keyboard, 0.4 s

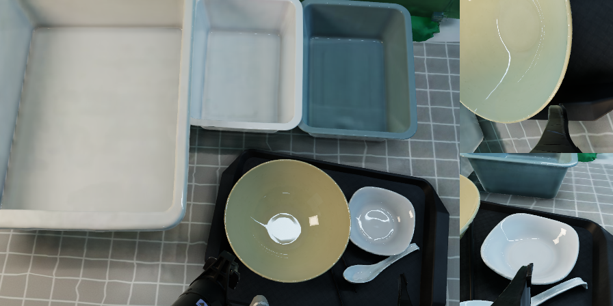R 329 890 137, -1 33 95, 100 -7 4, 100. L -8 883 140, 33 81 49, -41 59 -70, 42. Camera 1015, 0 93 38, 100 0 0

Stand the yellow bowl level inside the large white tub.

L> d13 f1 s1 e1 j1 x1
